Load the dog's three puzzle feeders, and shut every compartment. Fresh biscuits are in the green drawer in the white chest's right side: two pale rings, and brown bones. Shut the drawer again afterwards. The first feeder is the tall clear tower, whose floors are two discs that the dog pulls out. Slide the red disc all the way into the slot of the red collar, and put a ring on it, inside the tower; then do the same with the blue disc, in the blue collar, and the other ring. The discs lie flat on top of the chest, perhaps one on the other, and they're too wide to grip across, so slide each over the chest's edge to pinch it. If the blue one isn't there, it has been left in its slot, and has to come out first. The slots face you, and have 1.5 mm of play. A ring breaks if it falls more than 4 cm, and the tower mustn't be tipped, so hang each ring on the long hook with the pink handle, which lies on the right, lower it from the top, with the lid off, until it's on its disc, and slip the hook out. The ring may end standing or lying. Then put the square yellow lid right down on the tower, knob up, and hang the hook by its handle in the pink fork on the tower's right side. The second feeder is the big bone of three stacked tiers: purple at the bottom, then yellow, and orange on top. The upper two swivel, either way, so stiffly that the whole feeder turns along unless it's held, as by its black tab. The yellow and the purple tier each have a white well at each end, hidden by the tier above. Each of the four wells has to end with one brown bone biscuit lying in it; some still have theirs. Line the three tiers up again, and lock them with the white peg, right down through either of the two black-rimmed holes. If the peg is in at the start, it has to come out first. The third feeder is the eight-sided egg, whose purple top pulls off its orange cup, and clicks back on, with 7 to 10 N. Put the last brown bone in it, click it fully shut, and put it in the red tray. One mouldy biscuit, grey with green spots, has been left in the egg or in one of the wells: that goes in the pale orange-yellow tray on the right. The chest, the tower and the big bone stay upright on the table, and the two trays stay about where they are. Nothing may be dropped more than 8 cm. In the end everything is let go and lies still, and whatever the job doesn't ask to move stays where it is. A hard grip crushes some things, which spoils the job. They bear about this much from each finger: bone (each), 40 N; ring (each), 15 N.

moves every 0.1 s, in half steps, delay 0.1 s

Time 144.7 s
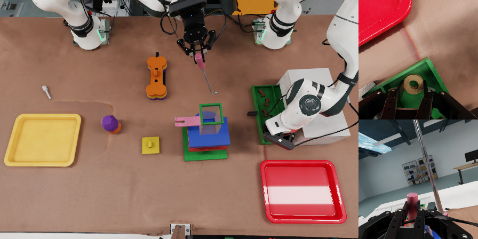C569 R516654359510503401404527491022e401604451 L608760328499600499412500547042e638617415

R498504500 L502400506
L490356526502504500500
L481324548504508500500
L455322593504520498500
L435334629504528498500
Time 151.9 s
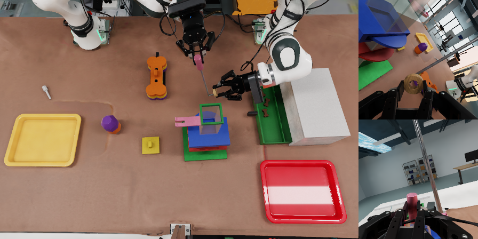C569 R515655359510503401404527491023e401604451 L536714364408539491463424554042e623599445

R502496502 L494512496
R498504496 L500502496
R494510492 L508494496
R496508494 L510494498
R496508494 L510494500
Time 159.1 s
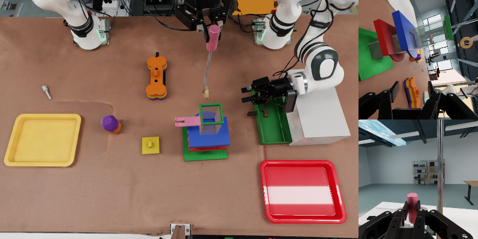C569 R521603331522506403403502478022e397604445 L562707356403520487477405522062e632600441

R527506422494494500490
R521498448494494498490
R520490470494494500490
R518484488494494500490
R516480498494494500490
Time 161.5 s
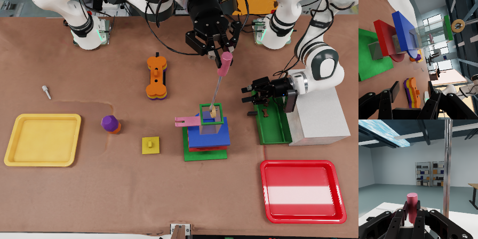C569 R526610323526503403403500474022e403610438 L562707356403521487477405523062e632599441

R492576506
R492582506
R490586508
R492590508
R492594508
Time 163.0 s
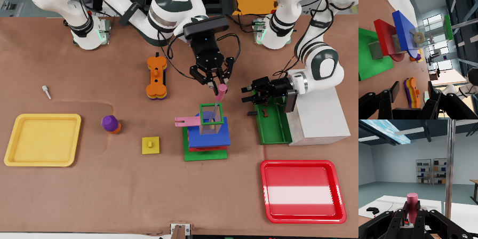C569 R529641323526504404404500474022e406614435 L562707356403521487477405522062e632599441

R486520506
R486522506
R488524506
R486518506
R486512506
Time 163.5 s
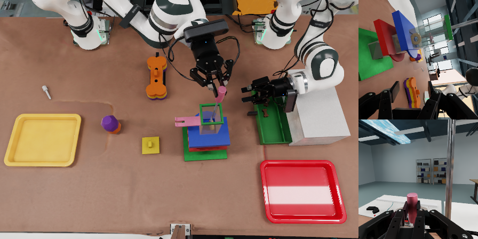C569 R529644324526504404404500474022e406614435 L562707356403521487477405522062e632599441

R486506506
R484504504
R484504504
R486504506
R490502506
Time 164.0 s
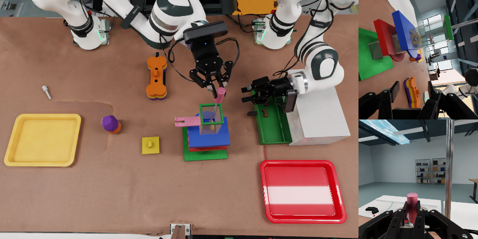C569 R529645323525503403403501475022e407614435 L562707356403521487477405522062e632599441

R492498506
R494494506
R494492504
R494492504
R496494502
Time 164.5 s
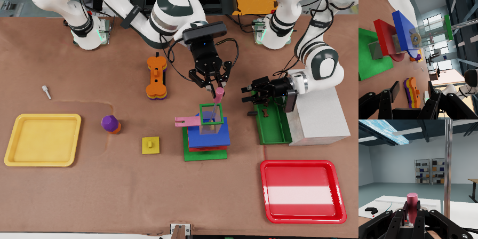C569 R528645324525503403403501475022e406614435 L562707356403521487477405522062e632599441

R496498500
R496502498
R498504498
R500504498
hold
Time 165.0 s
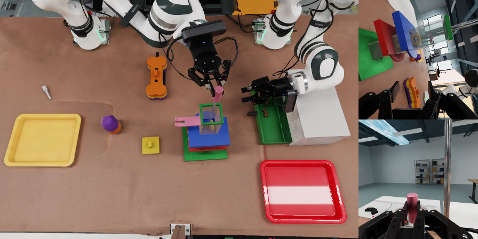C569 R527645324525503403403501475022e406613436 L562707356403521487477405522062e632599441

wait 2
R492502496
R482502494
R474502492
R470500492
R470498494
R470498496
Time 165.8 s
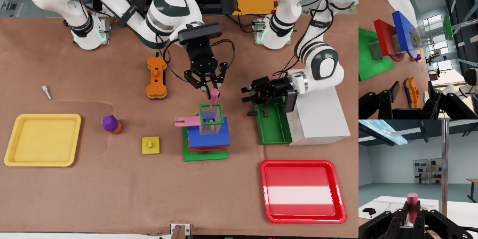C569 R523645322523503403403502477022e404612436 L562707356403521487477405522062e632599441

R480498500
R488500504
R498498506
R502498506
R504486504
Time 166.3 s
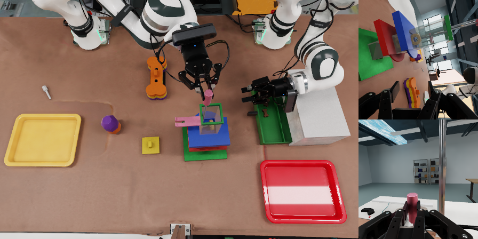C569 R520645322523503403403501477022e402610437 L562707356403521487477405522062e632599441

R504474502
R504456502
R502442500
R504422498
R506406498
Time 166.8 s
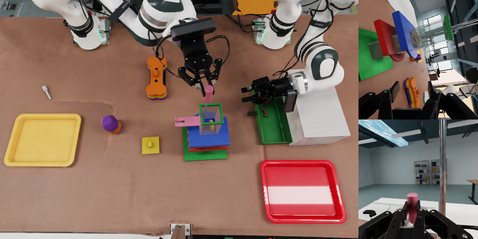C569 R520638323525501403403503475022e401609438 L562707356403521487477405522062e632599441

R510388496
R514374496506500504490
R516372496506500502490
R516376494506498502490
R516396492506498504490
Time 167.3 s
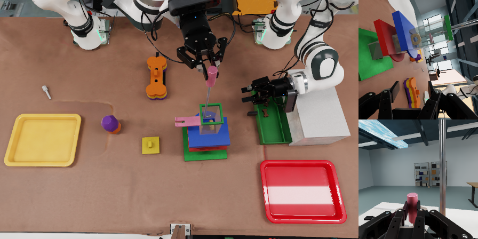C569 R520615324524500403403503476022e399607441 L562707356403521487477405522062e632599441

R516416490506498504490
R514450490506500504490
R514478490506498504490
R514500488506498504490
R514510488506498504490
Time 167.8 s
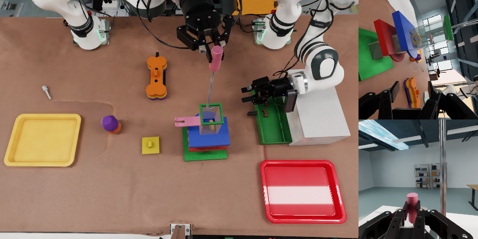C569 R521603324525500403403502475022e399607441 L562707356403521487477405522062e632599441

R512510486506500504490
R512510488506500504490
R514508488506500502490
R514506488
R510504490
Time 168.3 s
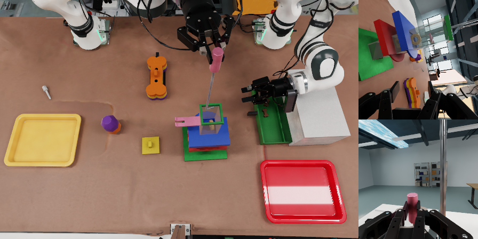C569 R522604324524502403403502476022e400607441 L562707356403521487477405522062e632599441

R506502494
hold
hold
R498498504
R498498504
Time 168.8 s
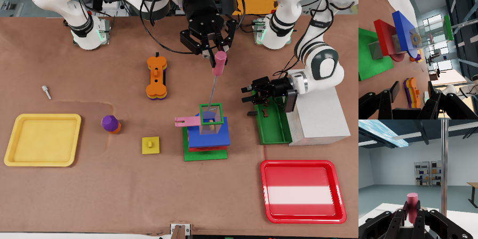C569 R523604322525503403403502475022e400608439 L562707356403521487477405522062e632599441

R498500504
R496500504
R496500504
R496500502
R496500502
R496500502
R496500502
R496500502
R496500502
R496500502
R496500502
R484498502
R472498500
R446496499500502502490
R422496497502504502490
R388494497502506502490
R362492498502506500490
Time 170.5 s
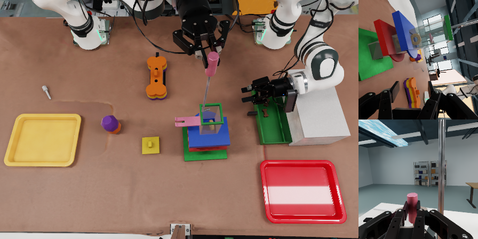C569 R515604321523504403403501477022e396605443 L562707356403521487477405522062e632599441

R336500500502508500490
R318510502504510498490
R352568508504508498490
R392618513504506498490
R442662517
